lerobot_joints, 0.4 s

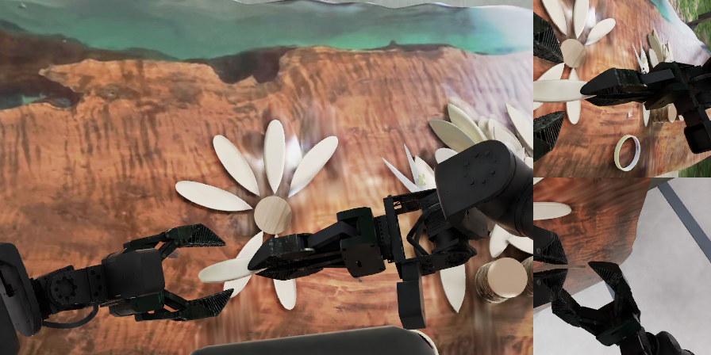R joints -38 -37 88 -68 48 -50 -25, 219 23 104, -13 97 -22, 46 25 85, 4. L joints -26 68 -82 -116 24 3 -15, 218 64 103, 10 -78 -62, -99 -12 -1, 58. Camera 160 14 1187, 16 -1 -99, -7 -100 0
{"right_j1.pos": -37.9, "right_j2.pos": -37.1, "right_j3.pos": 88.5, "right_j4.pos": -67.5, "right_j5.pos": 47.8, "right_j6.pos": -50.3, "right_j7.pos": -25.0, "right_grip.pos": 4, "left_j1.pos": -26.0, "left_j2.pos": 67.8, "left_j3.pos": -81.8, "left_j4.pos": -116.4, "left_j5.pos": 23.6, "left_j6.pos": 2.9, "left_j7.pos": -14.6, "left_grip.pos": 61}

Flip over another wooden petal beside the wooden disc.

{"right_j1.pos": -36.7, "right_j2.pos": -33.9, "right_j3.pos": 93.4, "right_j4.pos": -56.8, "right_j5.pos": 8.0, "right_j6.pos": -60.3, "right_j7.pos": 2.0, "right_grip.pos": 0, "left_j1.pos": -25.9, "left_j2.pos": 67.6, "left_j3.pos": -81.8, "left_j4.pos": -116.8, "left_j5.pos": 23.6, "left_j6.pos": 3.3, "left_j7.pos": -14.3, "left_grip.pos": 64}
